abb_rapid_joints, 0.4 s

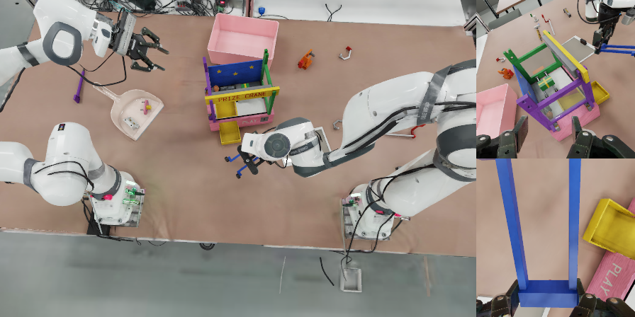R joints 41 5 31 -143 -48 151 -12, 176 -66 114, 34 6 -94, 74 60 31, 61. L joints 98 69 -115 -152 23 137 74, 386 296 362, 3 -77 -64, -93 22 -31, 51. Camera -207 10 1090, 32 1 -95, 5 -100 1
T_ROB_R: MoveAbsJ [40.8,5.5,31.2,-143.4,-48.2,150.6,-12.4], vmax, fine, tool0;
T_ROB_R: g_MoveTo 60.7;
T_ROB_L: MoveAbsJ [97.8,69.1,-115.3,-152.0,23.2,137.1,74.0], vmax, fine, tool0;
T_ROB_L: g_MoveTo 51.3;

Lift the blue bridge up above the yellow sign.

T_ROB_R: MoveAbsJ [39.4,-1.0,28.2,-148.3,-69.1,160.7,13.3], vmax, fine, tool0;
T_ROB_R: g_MoveTo 19.9;
T_ROB_L: MoveAbsJ [83.6,55.3,-119.9,-133.6,15.0,122.1,62.8], vmax, fine, tool0;
T_ROB_L: g_MoveTo 50.6;
